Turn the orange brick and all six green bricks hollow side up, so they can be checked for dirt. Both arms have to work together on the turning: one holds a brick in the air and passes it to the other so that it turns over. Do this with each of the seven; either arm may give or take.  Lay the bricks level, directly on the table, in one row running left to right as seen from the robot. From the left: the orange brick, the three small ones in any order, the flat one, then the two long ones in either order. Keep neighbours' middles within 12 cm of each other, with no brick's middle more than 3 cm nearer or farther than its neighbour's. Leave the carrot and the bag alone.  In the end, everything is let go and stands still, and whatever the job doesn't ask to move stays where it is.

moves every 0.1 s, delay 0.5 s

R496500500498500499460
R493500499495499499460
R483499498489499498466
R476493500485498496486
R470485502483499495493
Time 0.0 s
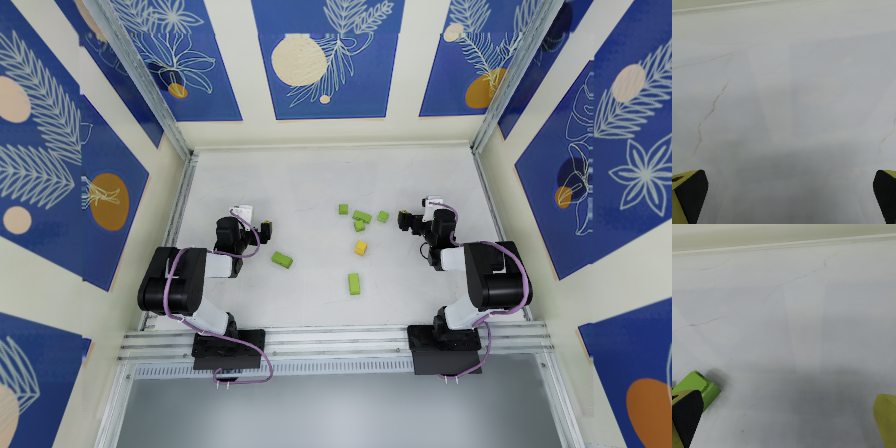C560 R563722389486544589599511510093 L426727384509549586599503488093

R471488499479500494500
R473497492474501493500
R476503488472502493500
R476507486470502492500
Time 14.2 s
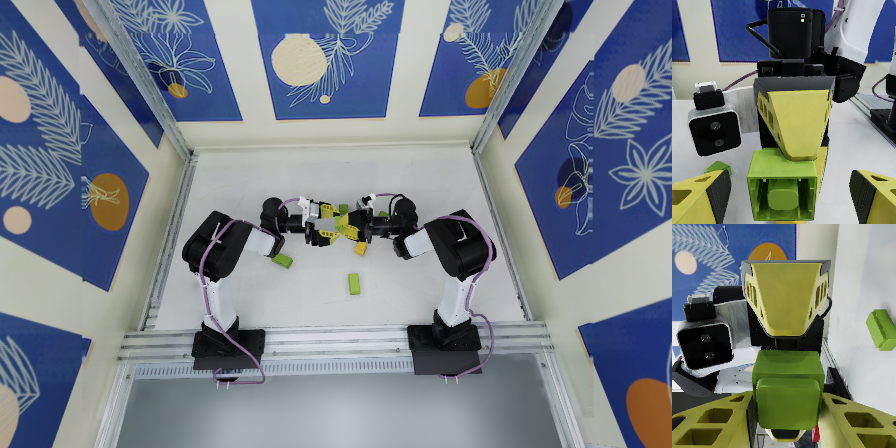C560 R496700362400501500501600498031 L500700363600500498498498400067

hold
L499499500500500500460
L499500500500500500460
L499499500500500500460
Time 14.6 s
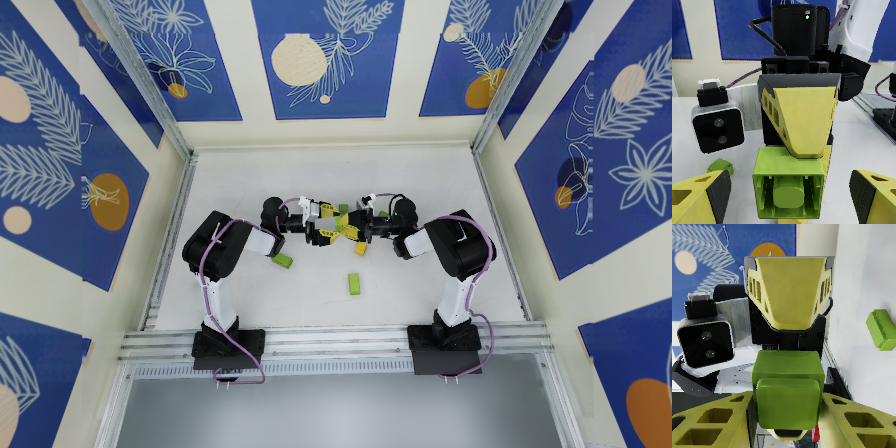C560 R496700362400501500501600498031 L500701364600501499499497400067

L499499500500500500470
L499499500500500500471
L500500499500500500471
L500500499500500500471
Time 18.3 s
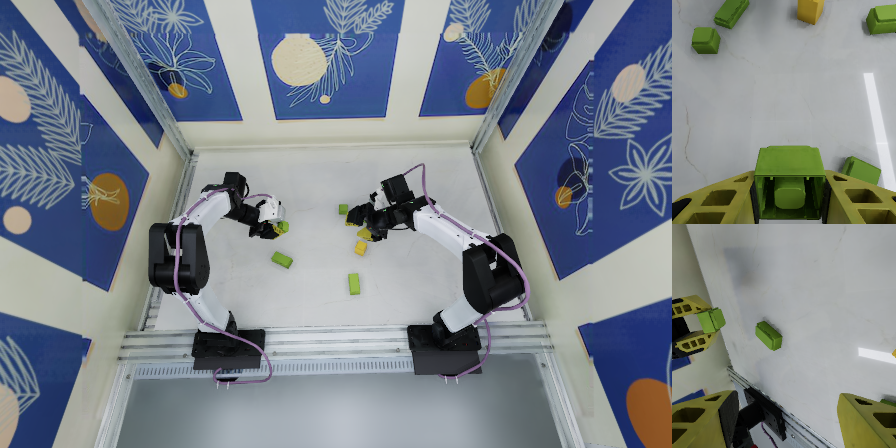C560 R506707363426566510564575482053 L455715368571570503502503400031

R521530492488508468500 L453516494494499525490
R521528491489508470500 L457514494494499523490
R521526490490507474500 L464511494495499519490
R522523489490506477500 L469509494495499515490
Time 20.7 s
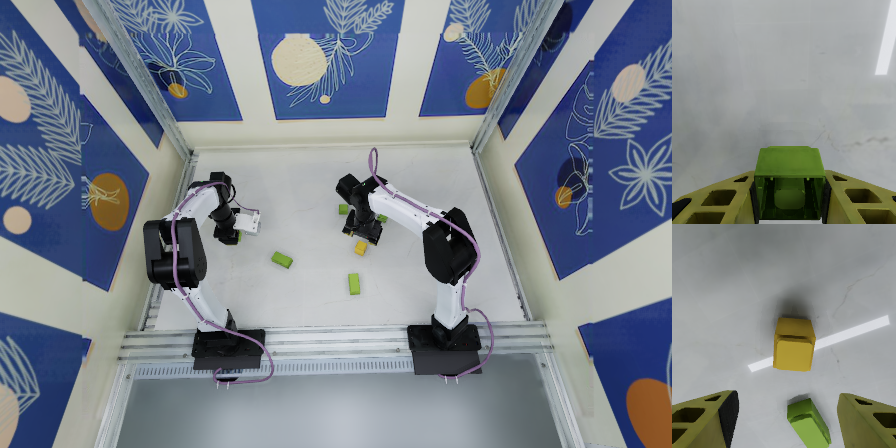C560 R515721361499600500592501461053 L413729367499600499501499400031

hold
hold
hold
hold
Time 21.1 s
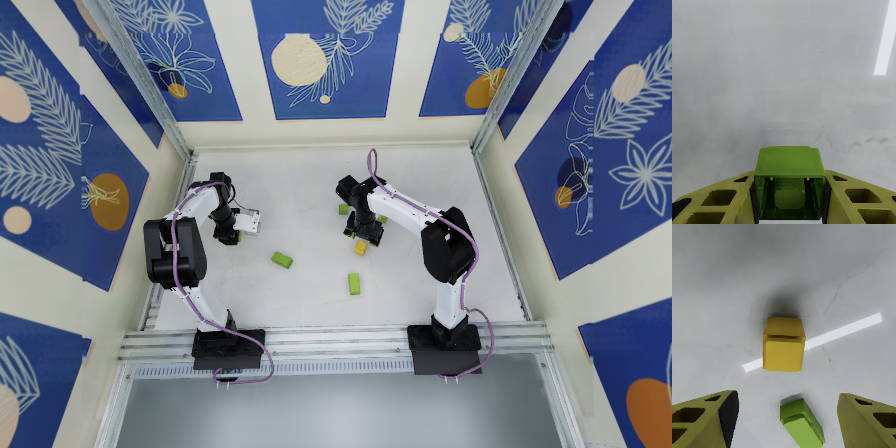C560 R516722360501600498592498461053 L413729367499600499501499400031

hold
R499510501500503501500 L500505500
R498521502500507501500 L500510500
R498528502500506501500 L500517500
R499532501500505501500 L500521502
R498528502501503501500 L500520503
R497520503502502502500 L500514505
R497518504502502502500 L500508506
R498518502 L500505506
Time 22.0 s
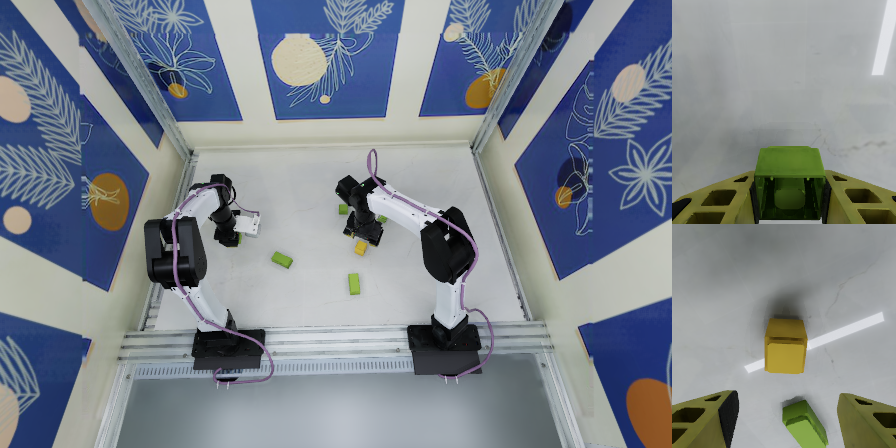C560 R516723360501600498591498459053 L413731366499600498501498400031

R499519501 L500505504
R500518500 L500505503
R499517501 L500505502
R499517501 L500505502
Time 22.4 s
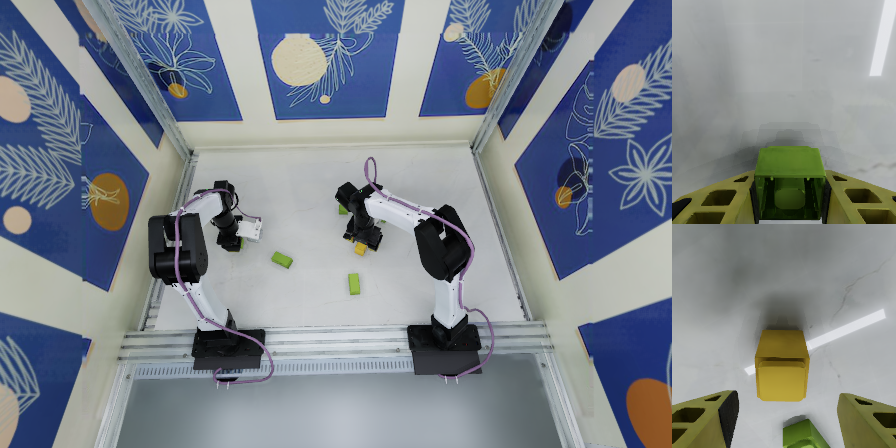C560 R516730360502600498590498456053 L413737365499600497501497400031

R500516500 L500504501
R500513500 L500503501
R500510500 L500501502
R500509500
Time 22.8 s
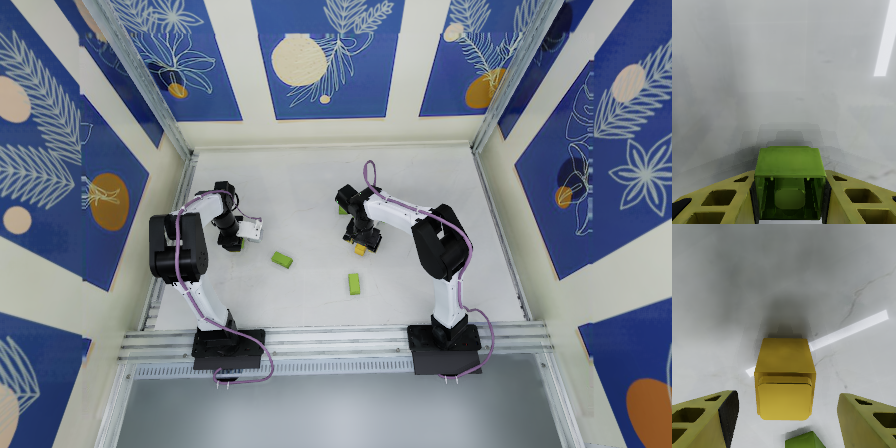C560 R516733360501600498590498456053 L413739366499600498501498400031

R500508500
R500508499
R500507499
R500505500
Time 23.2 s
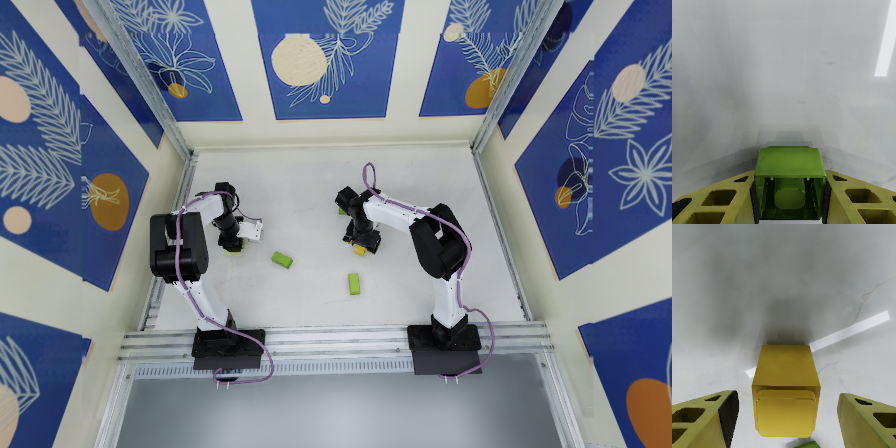C560 R516735361501600498590498456053 L413740366499600498501498400031

R500502500
hold
hold
hold
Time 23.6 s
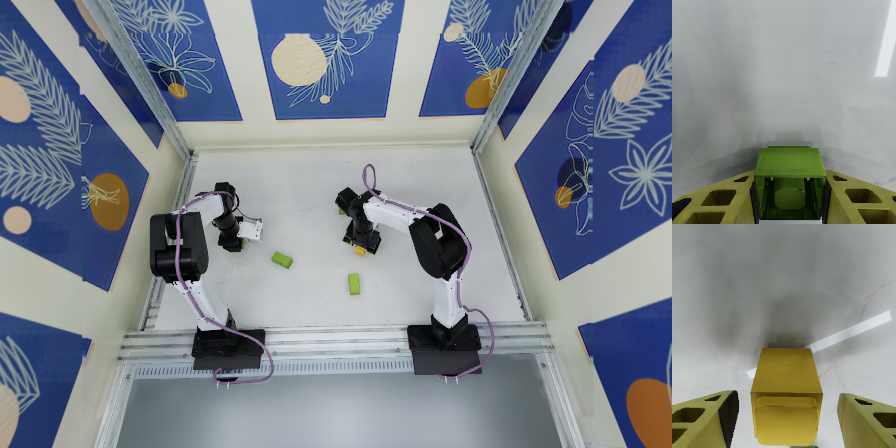C560 R516736361501600499590498456053 L413740366499600498502498400031

hold
R500500500500500500460 L500500501500500500536
R500499500500500500460 L500500501500500500536
R500499500500500500465 L501500501500500500530
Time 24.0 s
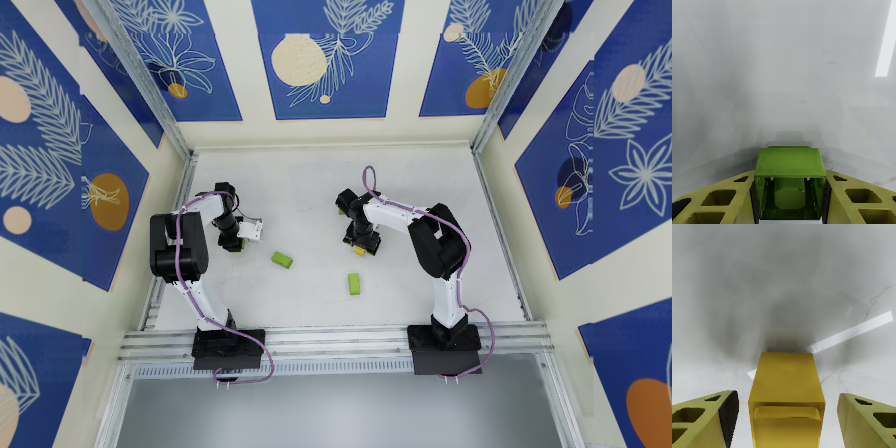C560 R516737361501600499589499455053 L413740366499600498502498400031

R500499500500500500471 L501497502
R500499500500500500472 L501496502
R500499500500500500472 L501496502
L501497502
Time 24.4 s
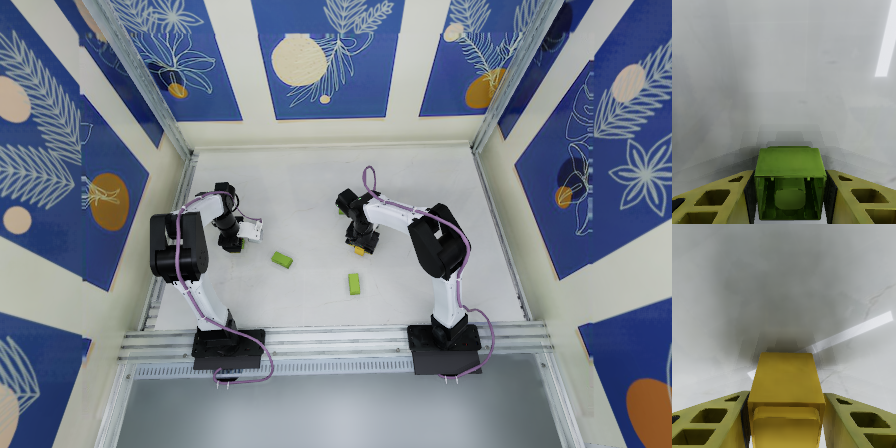C560 R516737361501600499589499455033 L413740366499600498502498400050

L501496502
L501496501
R500498500 L501487501
R500496500 L501478500
R500485500 L502463499
R500475500500500501490 L503452494499500499500
R498465500501499505490 L510452490498500494500
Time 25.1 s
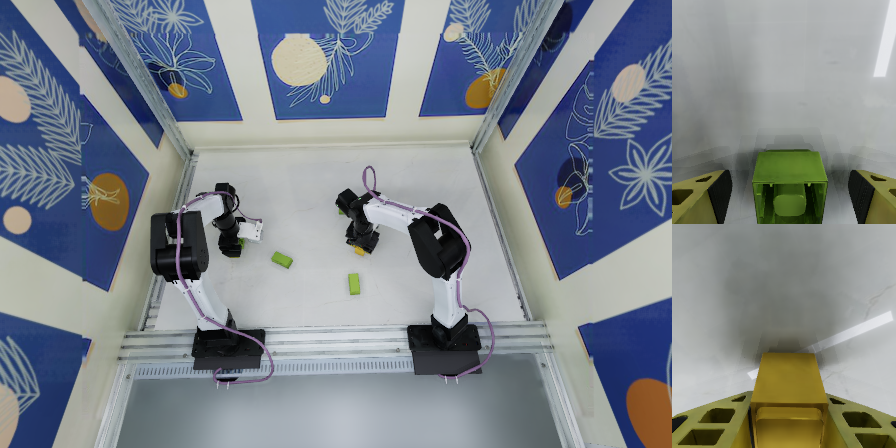C560 R516737361501600499589499455029 L413741366499600497502497400066

R496457501502498510490 L518458486497500490500
R493457501504496517490 L529472482495501483500
R490460502506494522490 L536480481494501479500
R489468502506492526490 L540482483495501476500
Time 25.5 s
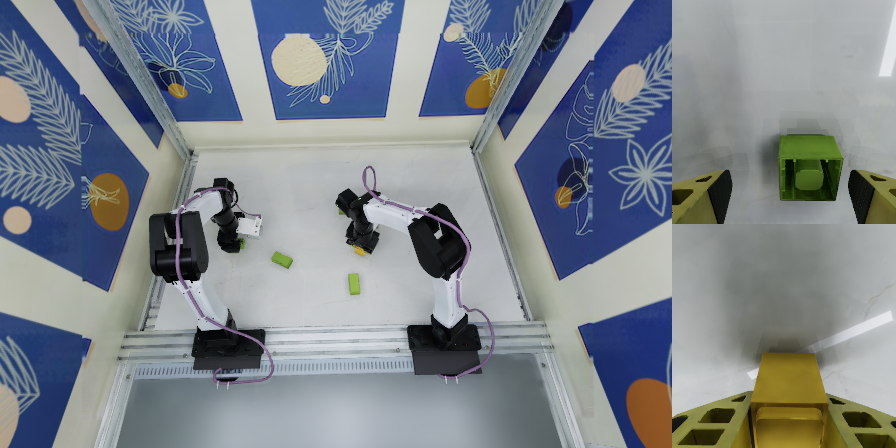C560 R516737360501600499589498455029 L412735369499600500502500400066

R486476502506491527490 L542481486496501475500
R482477505508490529490 L543480488498500475500
R479475507510490531490 L545479489498500474500
R477471509512490533490 L546478489498501474500
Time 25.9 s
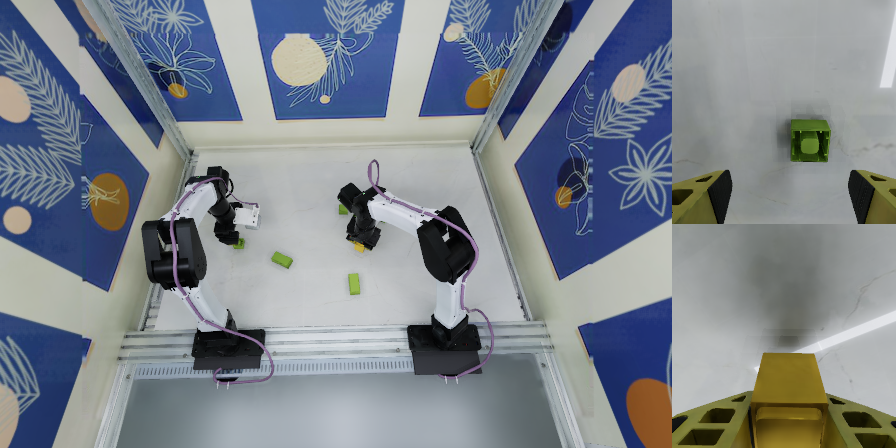C560 R515729361494600501589506456029 L417725370508600502502502400066

R475468510513490533490 L547478487498501473500
R475467511513490534490 L547478487498500473500
R475466511513489534490 L547479486497500473500
R476465510514489534490 L547480486497500472500
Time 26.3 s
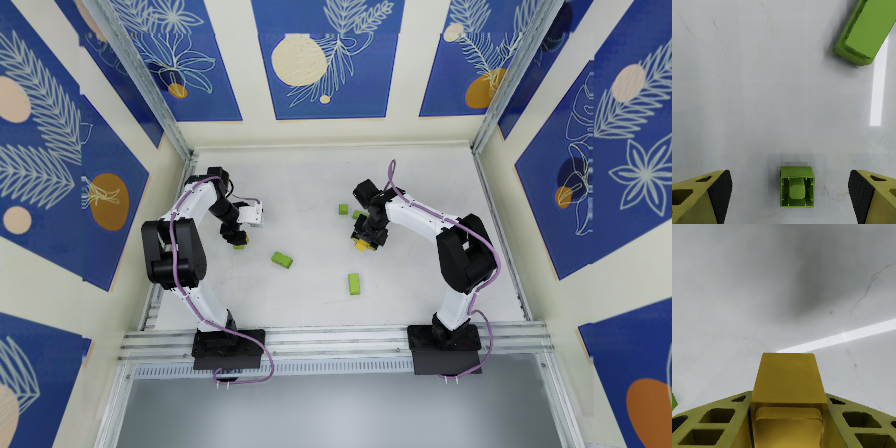C560 R515725359474596501588524459029 L427722369530595500502499400066

R476463510515489534490 L546481487497499472500
R476460509516489535490 L545481490498499472500
R477458510517489535490 L545480493499499472500
R478456510517489535490 L545478495500499472500
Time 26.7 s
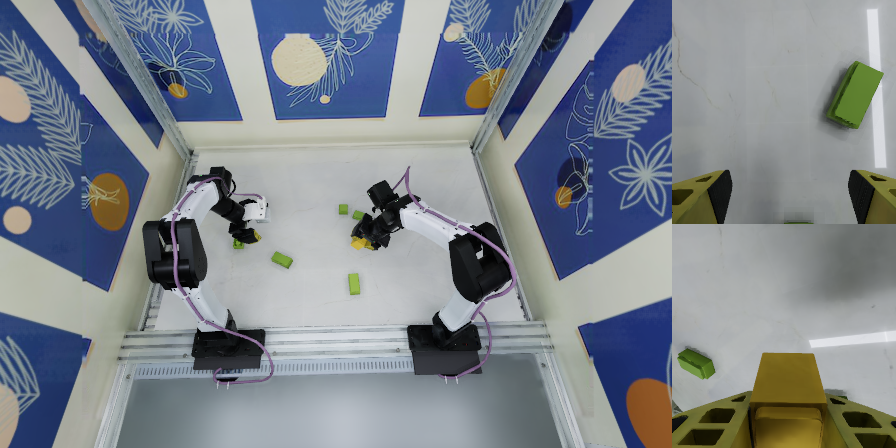C560 R512722359450587504580548464030 L438718369551586500500500400066

R479455509518489535490 L544478495500499472500
R480454508518490535490 L543477495500499471500
R481454507517490535490 L542476496500498471500
R482454507517490535490 L542474497501499471500
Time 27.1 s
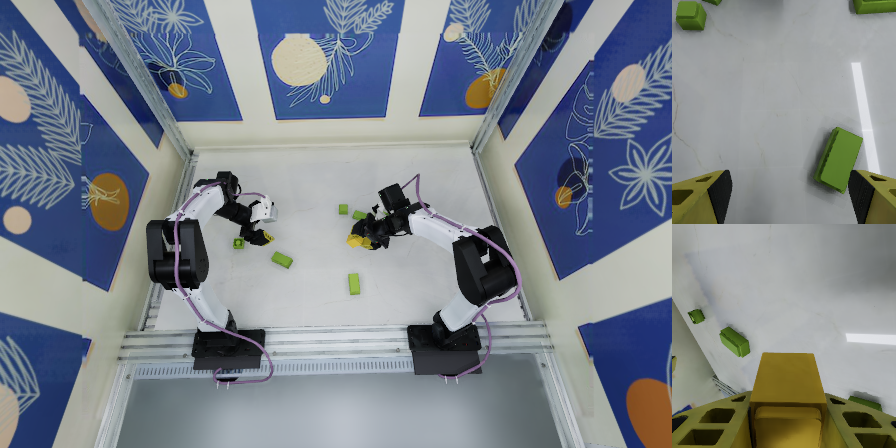C560 R509719360430571505567568469030 L450715366569572498499497400066

R484455507517490535490 L542472498502499471500
R486460505516490533490 L541471500502500471500
R489460503516490532490 L540470500502500470500
R491459502516491527490 L538468502503500471500
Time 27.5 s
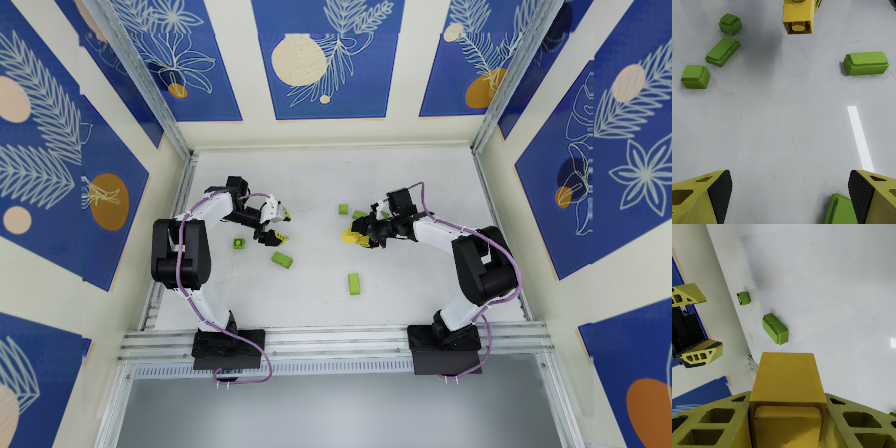C560 R505715361413550506547585478030 L462712365584554497499496400066

R495459500517492523490 L538465502505501471500
R498463498516493516490 L539466500505502474500
R500470495514494511490 L541471496504502476500
R502477495512495507490 L540479491502503480500
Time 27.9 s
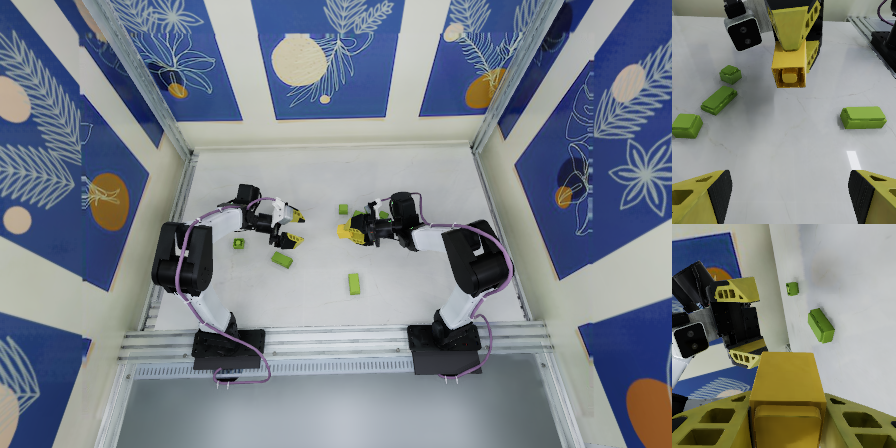C560 R501710363403524505523596483030 L474710363594533499501494400066

R502483495510496505490 L538480489502502484500
R502487496509497504490 L534480491503501488500
R502490497507498503490 L526482495504498492500
R501493498506499502490 L515486501504496495500
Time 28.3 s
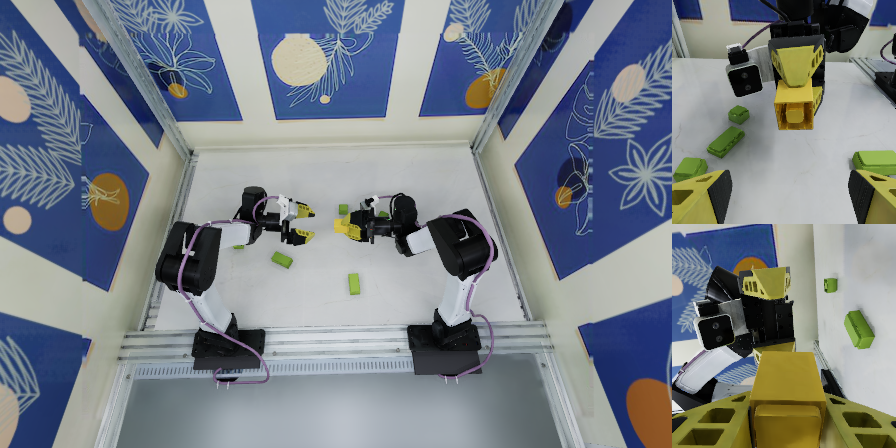C560 R498705365400506502506599488029 L482706366599516502502496400066

R501497499504499501490 L511492505502495496500
L511495505502495497500
L512497505502496498500
L512496505502496498500
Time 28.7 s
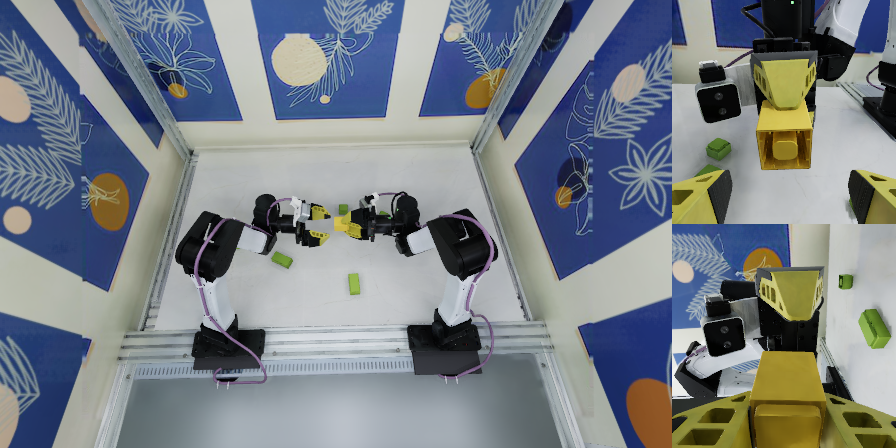C560 R498701364400502500502600494030 L493703363600504495495495400066

L509496506502496498500
L508498506502496498500
L508499506501496498500
L508498506501496498500
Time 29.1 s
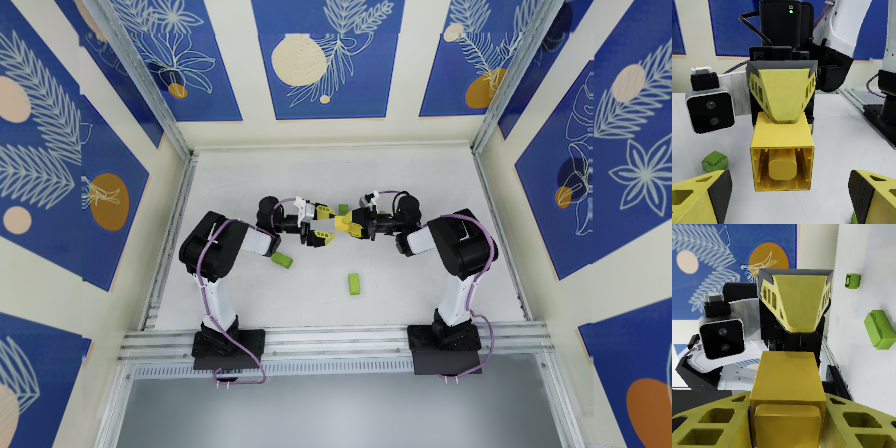C560 R499700363400500498501600498030 L497701362600502496496495400066

L506497505502496498500
L504496505502496498500
L503496505502497498500
L503496505502497498500
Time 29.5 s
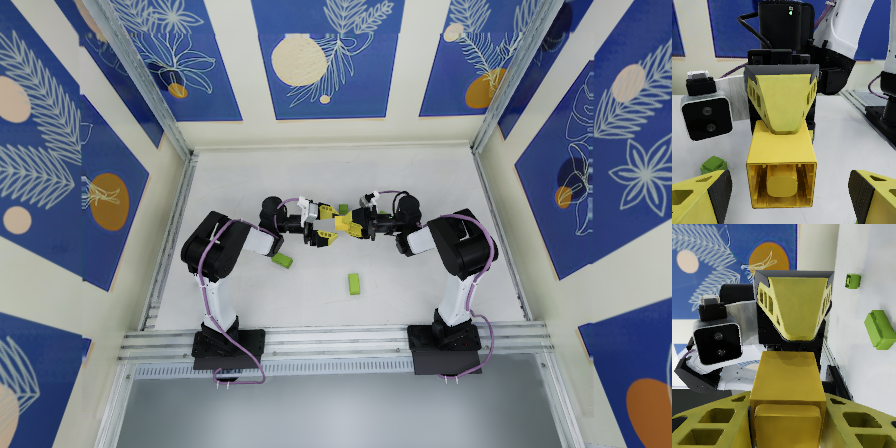C560 R499699363400500498500600498030 L499701362600502496496496400066

L503496505502497498500
L503497504502497498500
L502498503
L501498502
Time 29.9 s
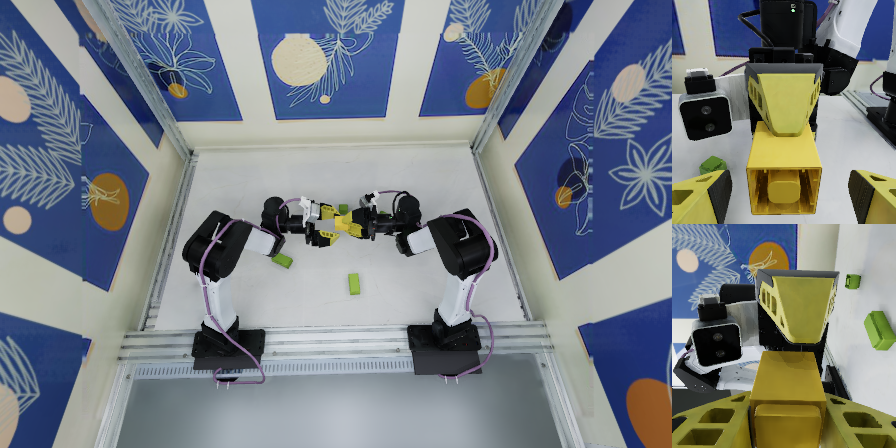C560 R499700363400500498501600499030 L500701363600502496496495400066

hold
hold
hold
hold
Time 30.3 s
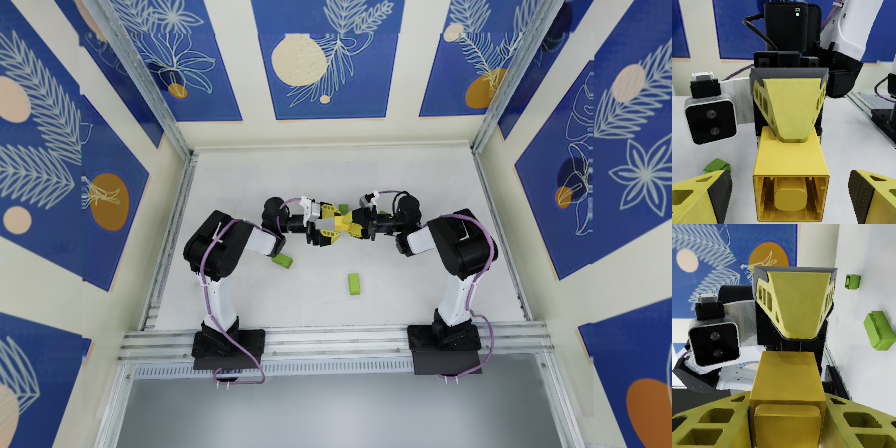C560 R499700363400501498501600499030 L500701364600501498498496400066

hold
L500501499500500501460
L500501499500500501460
L500501499500500501460
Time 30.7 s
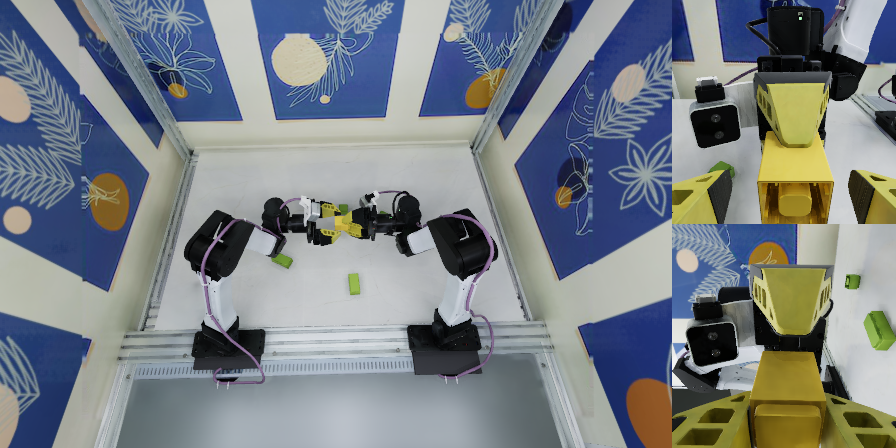C560 R499700363400501498501600499030 L501700364600500500500498400066

L500501500500500501470
L500501500500500501471
L500501500500500501472
L500501500500500501472
